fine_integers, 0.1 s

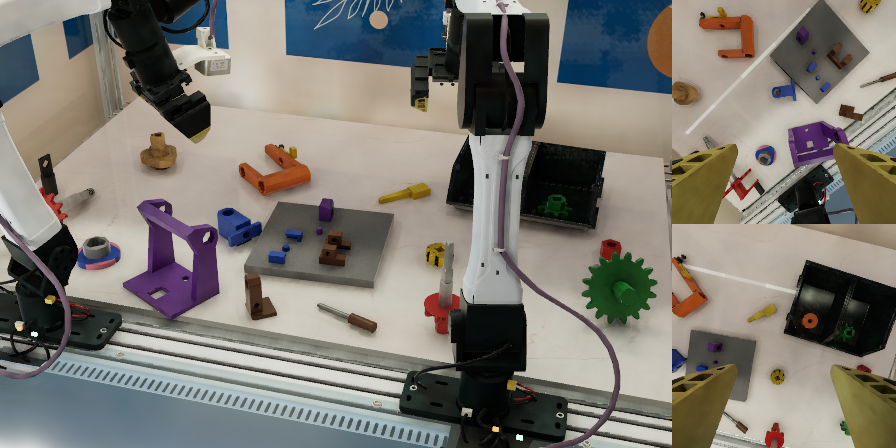R 420 -190 218, 38 10 -92, 24 -97 0, 93. L 233 181 224, 25 -21 -95, -66 -75 0, 93. Camera -816 -344 756, 82 23 -52, 27 -96 0
42002,-19045,21767,-30067,-3591,-6183,9300,23298,18090,22419,28024,-10564,4665,9300

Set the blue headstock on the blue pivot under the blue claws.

42888,-17269,21160,-29985,-3675,-6302,9300,21823,16975,21808,27630,-11537,4230,9300
